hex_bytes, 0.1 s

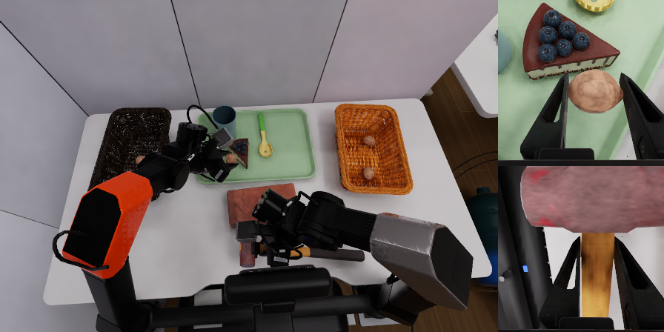R 38 691 92, -44 89 -13, 3 16 99, 24. L -57 697 344, 64 65 41, 53 0 -85, 39. Camera 766, 0 91 42, 100 0 0

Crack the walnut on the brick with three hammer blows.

80580B8527D27CD7B3FFF7D47FB8287FC7F37FFFFF
